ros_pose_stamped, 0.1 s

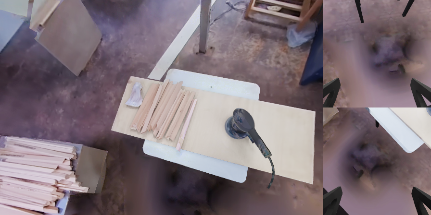R 632 -185 172, 48 41 -78, 66 -76 1, 99. L 607 196 80, 58 -17 -80, -25 -97 3, 99. Base. Camera 818 21 952, 33 18 -93, 11 -98 -15
right_pose: {position: {x: 0.6323, y: -0.1846, z: 0.1721}, orientation: {x: -0.883, y: -0.331, z: -0.312, w: 0.114}}
right_gripper: {position: 0.0992}
left_pose: {position: {x: 0.6074, y: 0.1957, z: 0.0801}, orientation: {x: 0.941, y: -0.116, z: 0.314, w: 0.053}}
left_gripper: {position: 0.0994}
base: {forward: 0.0000, left: 0.0000, turn_left: 0.000}

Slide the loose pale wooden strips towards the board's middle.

right_pose: {position: {x: 0.6376, y: -0.1770, z: 0.2142}, orientation: {x: -0.876, y: -0.367, z: -0.291, w: 0.118}}
left_pose: {position: {x: 0.6104, y: 0.1873, z: 0.1159}, orientation: {x: 0.941, y: -0.136, z: 0.306, w: 0.055}}
base: {forward: 0.0000, left: 0.0000, turn_left: 0.002}
